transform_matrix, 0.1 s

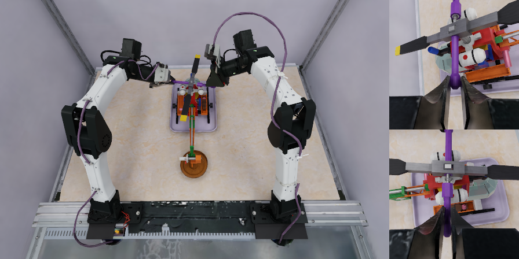R 459 -54 217, 12 86 -49, 99 -14 0, 9. L 474 90 212, 14 -88 -45, -85 13 -51, 14. Camera -114 -18 855, 49 2 -87, 0 -100 -2
right matrix: 0.066 0.991 0.120 0.459 0.486 -0.136 0.863 -0.054 0.871 0.001 -0.491 0.217; gripper: 0.009
left matrix: -0.509 -0.849 0.139 0.474 -0.451 0.126 -0.884 0.090 0.733 -0.513 -0.447 0.212; gripper: 0.014

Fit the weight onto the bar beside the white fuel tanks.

right matrix: 0.074 0.989 0.125 0.460 0.488 -0.146 0.861 -0.051 0.870 -0.003 -0.493 0.216; gripper: 0.000
left matrix: -0.509 -0.850 0.138 0.474 -0.451 0.127 -0.884 0.090 0.734 -0.511 -0.447 0.212; gripper: 0.000
